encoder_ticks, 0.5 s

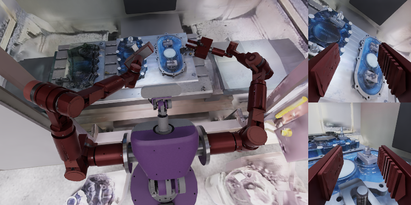R joints 42 67 -51 -39 62 -61 58, 774 -276 155, 50 87 0, 87 -50 0, 37. L joints 75 -99 -118 -101 -77 22 -148, 578 67 333, 85 -10 -52, 21 -84 50, 41. Camera -166 48 1099, 45 -3 -89, -10 -99 -2
2528,2815,1464,1605,2748,1360,2706,37,2906,923,710,901,1175,2296,360,41

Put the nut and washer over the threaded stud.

2567,2827,1432,1563,2728,1368,2708,37,2906,923,710,901,1175,2296,360,41
